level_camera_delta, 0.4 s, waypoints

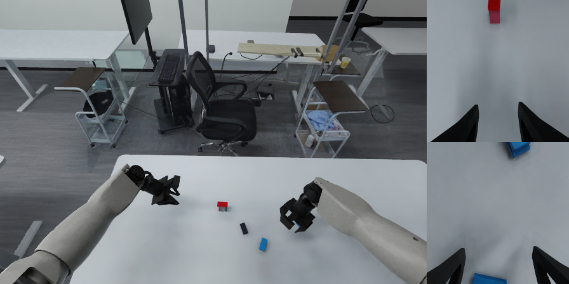R 309 842 339, -23 96 -17, -62 -1 78, 67. L -146 782 417, 64 77 -1, -1 0 -100, 38. Base. Camera 887, 0 73 68, 100 0 0

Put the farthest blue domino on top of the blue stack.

R559513523495526505502 L500500500500500500499
